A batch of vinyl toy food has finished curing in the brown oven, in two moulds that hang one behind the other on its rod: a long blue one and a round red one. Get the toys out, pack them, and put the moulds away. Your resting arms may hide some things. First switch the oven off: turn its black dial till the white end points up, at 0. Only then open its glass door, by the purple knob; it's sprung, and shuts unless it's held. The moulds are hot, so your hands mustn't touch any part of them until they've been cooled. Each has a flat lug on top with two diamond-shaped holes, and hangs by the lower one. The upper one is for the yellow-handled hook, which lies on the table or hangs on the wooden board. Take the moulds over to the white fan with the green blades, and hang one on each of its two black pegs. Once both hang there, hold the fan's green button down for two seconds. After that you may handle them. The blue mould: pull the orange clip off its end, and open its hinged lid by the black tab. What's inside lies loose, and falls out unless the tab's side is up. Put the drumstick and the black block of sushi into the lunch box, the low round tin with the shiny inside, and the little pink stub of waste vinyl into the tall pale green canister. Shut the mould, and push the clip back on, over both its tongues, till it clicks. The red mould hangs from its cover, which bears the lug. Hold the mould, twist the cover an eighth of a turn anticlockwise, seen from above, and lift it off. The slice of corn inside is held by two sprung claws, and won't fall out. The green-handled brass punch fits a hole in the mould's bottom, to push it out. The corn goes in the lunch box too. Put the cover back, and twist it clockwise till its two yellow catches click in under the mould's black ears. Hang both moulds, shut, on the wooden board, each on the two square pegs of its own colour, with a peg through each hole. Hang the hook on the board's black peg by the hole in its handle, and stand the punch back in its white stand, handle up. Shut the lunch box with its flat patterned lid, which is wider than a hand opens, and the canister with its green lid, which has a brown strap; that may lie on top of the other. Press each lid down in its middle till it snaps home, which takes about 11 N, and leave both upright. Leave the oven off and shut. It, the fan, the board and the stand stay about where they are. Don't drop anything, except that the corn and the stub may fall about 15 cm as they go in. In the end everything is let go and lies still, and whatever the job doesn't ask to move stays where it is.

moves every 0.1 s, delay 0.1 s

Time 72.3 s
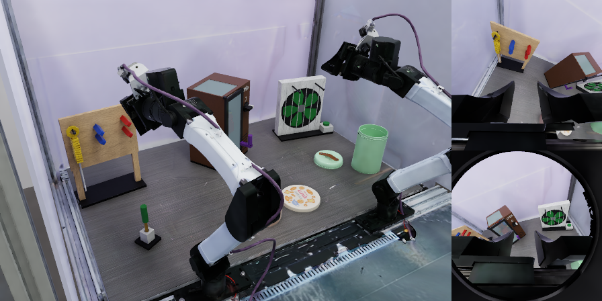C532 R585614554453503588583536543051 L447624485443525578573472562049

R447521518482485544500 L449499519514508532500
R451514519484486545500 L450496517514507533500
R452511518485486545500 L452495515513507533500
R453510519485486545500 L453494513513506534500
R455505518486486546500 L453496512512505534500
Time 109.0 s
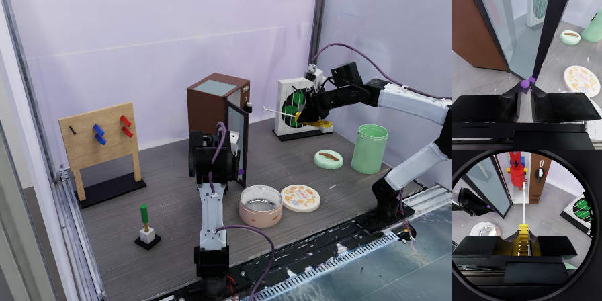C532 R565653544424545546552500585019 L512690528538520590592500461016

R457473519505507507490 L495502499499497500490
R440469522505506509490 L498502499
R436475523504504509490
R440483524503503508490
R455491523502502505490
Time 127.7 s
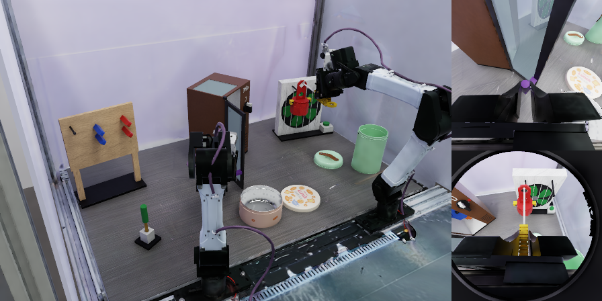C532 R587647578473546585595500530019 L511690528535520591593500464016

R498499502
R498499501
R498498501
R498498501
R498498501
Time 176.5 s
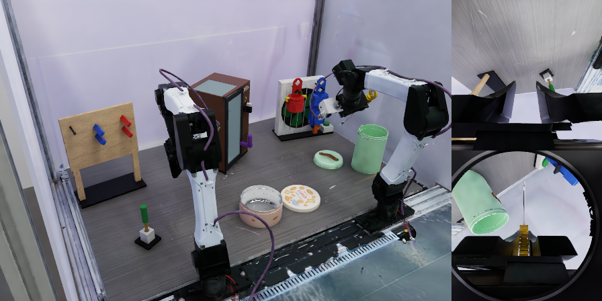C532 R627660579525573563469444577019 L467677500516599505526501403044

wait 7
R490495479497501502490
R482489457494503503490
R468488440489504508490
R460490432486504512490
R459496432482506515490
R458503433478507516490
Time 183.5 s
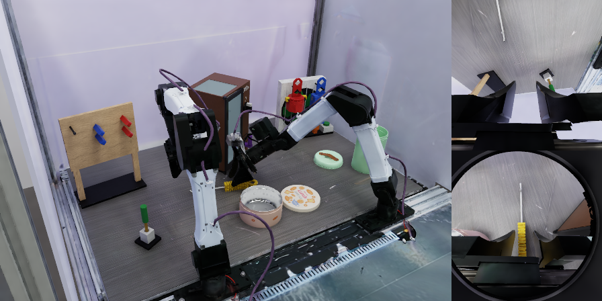C532 R509705533415550483480499598047 L467677500516599505526501403044

R561466555502531505509 L512501507503497502500
R562473556501531505500 L523502513506495504500
R559470554502530505500 L541498524511494505500
R559466553502530506500 L555492530516494507500
R559465552502529506500 L560485537518495507500
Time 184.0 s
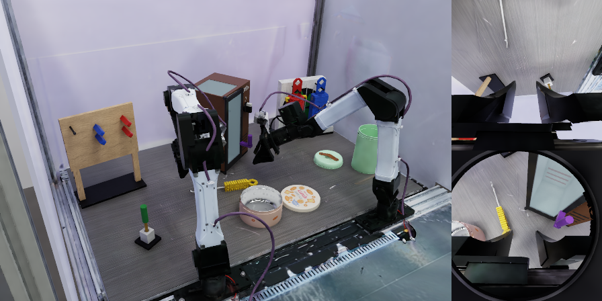C532 R531693552413547514514496599058 L475679504515599508528504404044

R561468550502529505500 L560484542519495506500
R562471549501529505500 L555497541513495503500
R563473547500529504500 L552508540507496501500
R562466549501529506500 L551523539499497496500
R561459551503530507500 L552534537493498493500
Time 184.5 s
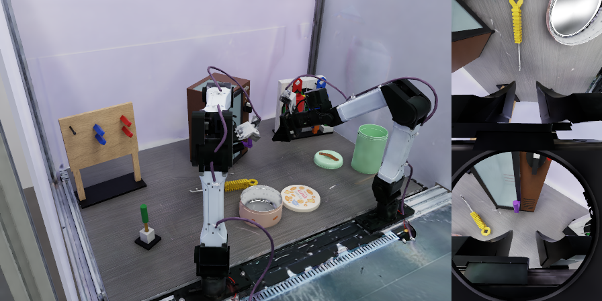C532 R552681571419539544545494589058 L499678515512597520526516405044

R562459550504530507500 L549540535491499493500
R562459549504530507500 L549540533490499492500
R563461551503530507500 L538534528492499495500
R564463552503530506500 L527529524494499497500
R565463551503530507500 L514520515496500500500
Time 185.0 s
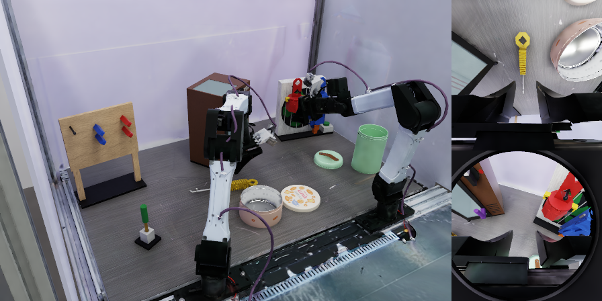C532 R575671589437534570573494568058 L515694530517598508527504404044

R565463549503531507500 L507513510
R564466547503530507500 L505505504
R563469546502529506500 L504501501
R550479538501523505500 L504499501
R538486529500518505500 L504499501
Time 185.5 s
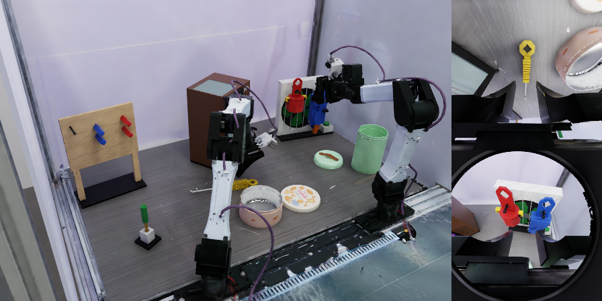C532 R597659607462527588591496541058 L516699533517598506527501404044

R520493517499510504500 L504499501
R511497510499506503500 L504499501
R507495507500504502500 L504499501
R506492505501503502500 L504499501
R506491505501503502500 L504499501
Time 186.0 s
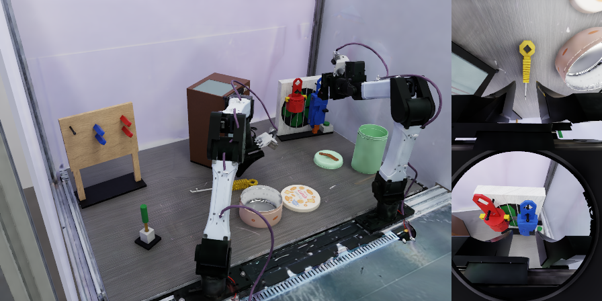C532 R602660612469528591594498533058 L516699533517598506527501404044

R506490505502503502500 L503500500
R505490504502503502500
R505490504502503502500
R505491504502503502500
R505493504501503502500
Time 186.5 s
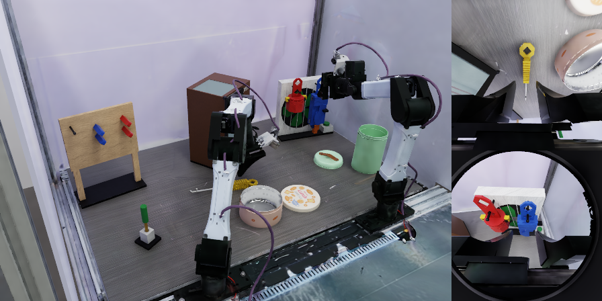C532 R602659612469527591595499533058 L517699533517598506526502404044

R505496503
R503499501
hold
R500502500
R500502500
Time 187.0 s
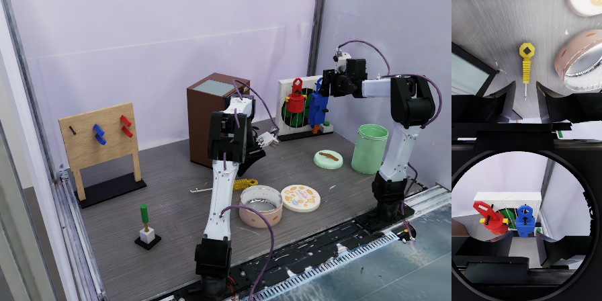C532 R603657613471526592595500530058 L517699533517598506527502404044

R500502499
R500502499
hold
R500502499
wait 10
L500509502
L501519503501501500500
L502528504
L503533508503502500500
L504529511504502500500
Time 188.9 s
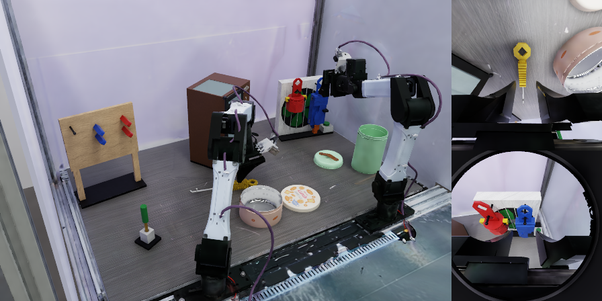C532 R604657613471526592595500530058 L517705531516599502527498404044

L504526511504502500500
L503521510504501500500
L503518507503501500500
L502513505
L502510504501501500500
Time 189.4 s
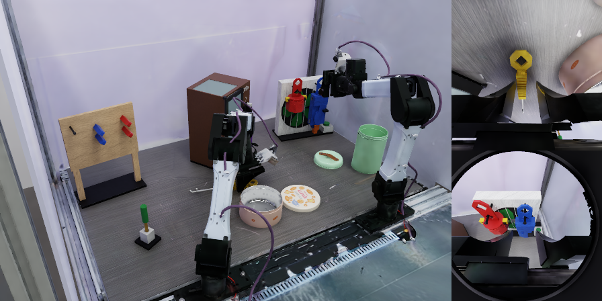C532 R604658613471526592595500530058 L517714531516599502527497404044

L503502507502501500500
L503494510504501500500
L504492511504501500500
L504493511504501500500
L503493511504501500500
L503493511504501500500
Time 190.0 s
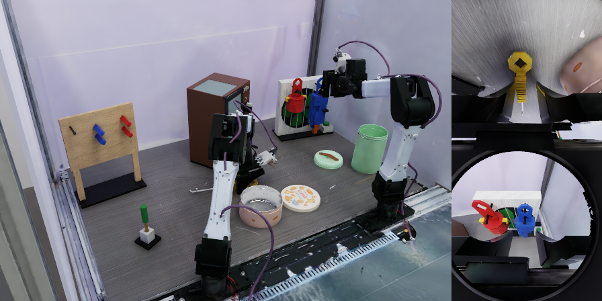C532 R604658613471526592595500530058 L517716530516599501527497404044

L503493510504502500500
L503493510504502500500
L503494509504501500500
L502496506
L501498503
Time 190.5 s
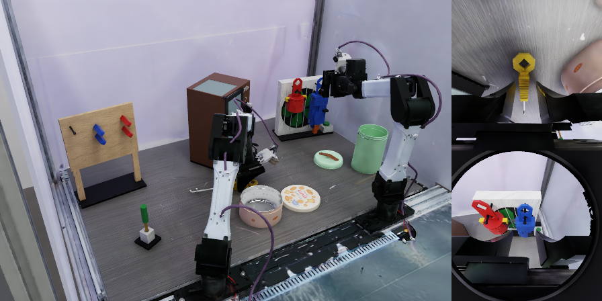C532 R604658613471526592595500530058 L518714532517599504526499404044

L500499502
L499499502
L499500502
hold
hold
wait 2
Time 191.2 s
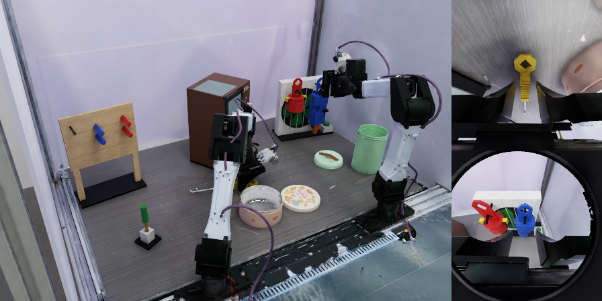C532 R604658613471526592595500530058 L518714533516599505526500403044

hold
hold
L500500499500500500460
L500500499500500500460
L500500499499500500468
L500500500500501500482
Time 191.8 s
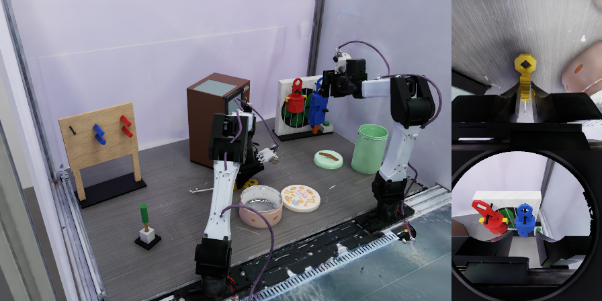C532 R604658613471526592595500530058 L518714533516599505526501403019

L499500499499500500482
L499500499499500500482
L499489496
L497478494
L490470491498497502490
L483465489497494504490
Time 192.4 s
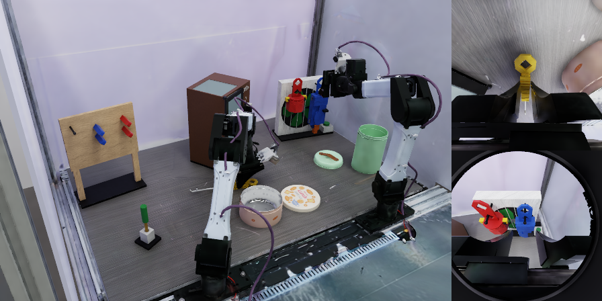C532 R604658613471526592595500530058 L518713533516599505526500403019

L476458492506491504490
L471451497515488503490
L459441490524483502490
L451433487530479501490
L448429483534478500490
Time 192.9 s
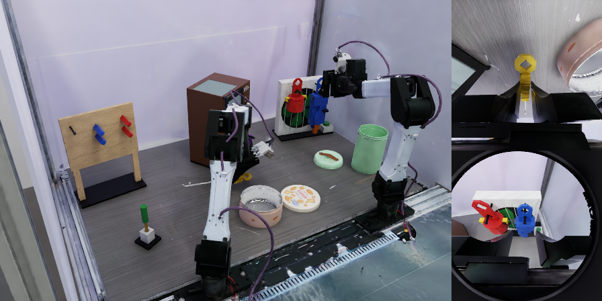C532 R604658613471526592595500530058 L510702528512599512533507406019

L448429483534478500490
L450434482532478500490
L451437481531479500490
L454440480530480498490
L457441479530482497490
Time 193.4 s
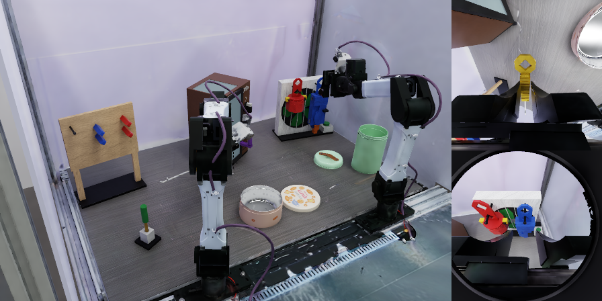C532 R604658613471526592595500530058 L491678517504588548553539424019

L458439481532482496490
L459438482533483496490
L459441485534485494490
L459443488535486493490
L457449491537488492490
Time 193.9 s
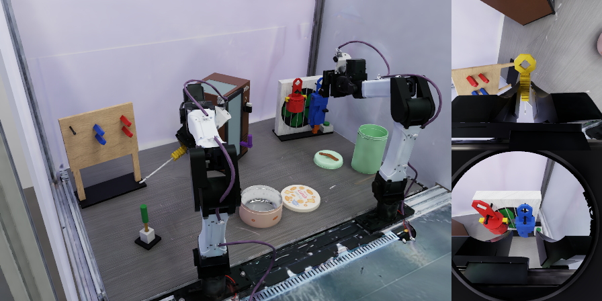C532 R604658613471526592595500530058 L474657507492567574568558455019

L456453493539489491490
L453457494541490490490
L452457496543492490490
L447464497544493489490
L444469497544493489490
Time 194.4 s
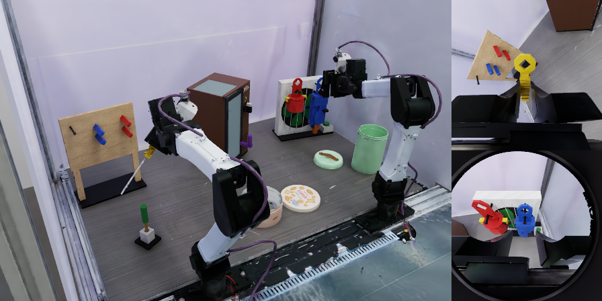C532 R604658613471526592595500530058 L452648499478538590581559495019

L443473494544493489490
L442473491545493490490
L443474489544492491490
L443473485544491492490
L439469483543489493490
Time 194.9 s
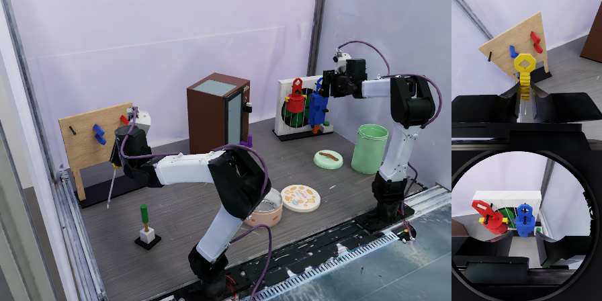C532 R604658613471526592595500530058 L426652494462506592588534534019

L435466480543487495490
L443475490535488494490
L452484499528490494490
L465484511518494498490
L471482516511496502490
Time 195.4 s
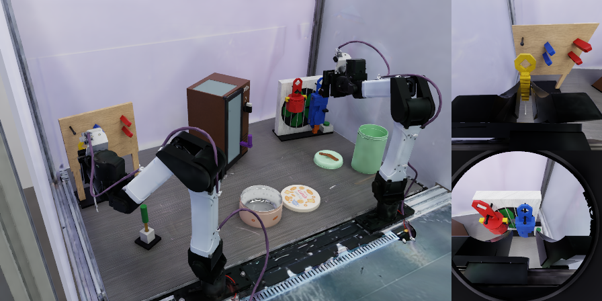C532 R604658613471526592595500530058 L402659491446489583584502554019

L480480520506499505490
L487481523504501506490
L492482519504501506490
L494485513503501505490
L496486505503500504490
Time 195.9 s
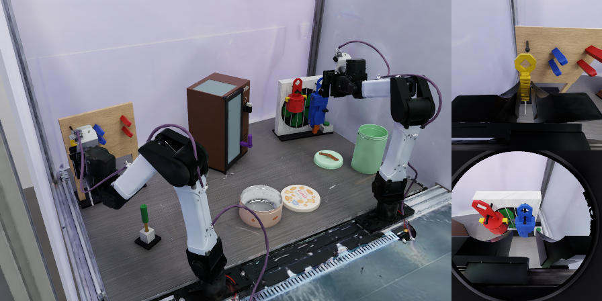C532 R604658613471526592595500530058 L396660499446487583584499554019

L496484501503499505490
L497482500504499505490
L497482500504499505490
L497482500504499505490
L497482500504499505490
L498483500504499505490
L499486499503499504490
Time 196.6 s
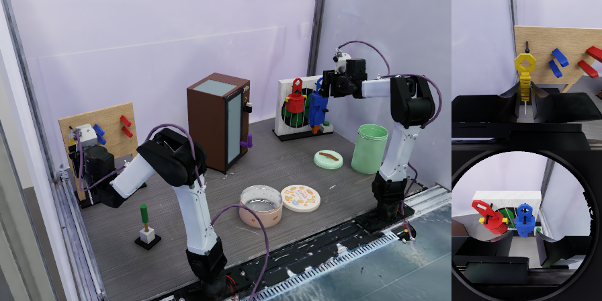C532 R604658613471526592595500530058 L395659500447487584584499554019

L500490499502499503490
L500493500
L500495500
L501496500
L501498500
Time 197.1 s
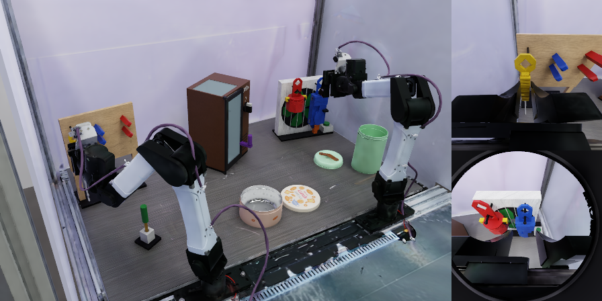C532 R604658613471526592595500530058 L394657500446483583584500555019

L502499500
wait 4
L501499501
L500498502501501501490
L500497504
L499497506
L499497507
L498499507500501500490
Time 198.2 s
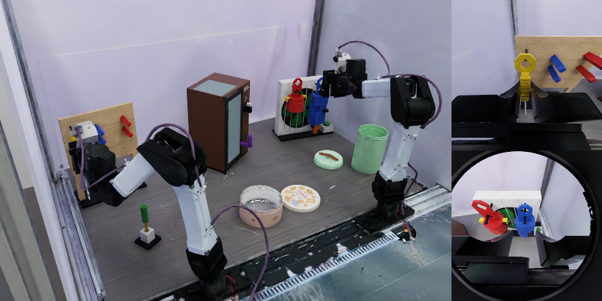C532 R604658613471526592595500530058 L395656501447482583584501554019

L497502504
L496504502
L497506501
L497507501
L497507501
L497507501
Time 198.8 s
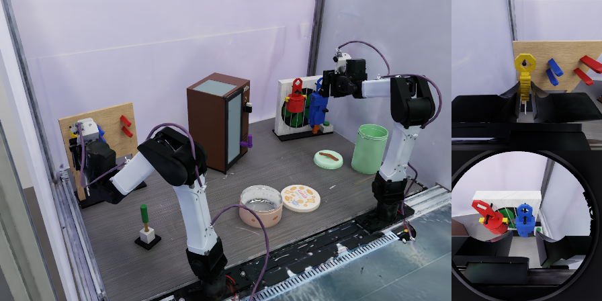C532 R604658613471526592595500530058 L395654502448481583585502553019

L498507501
L499505500
L499503500
hold
hold
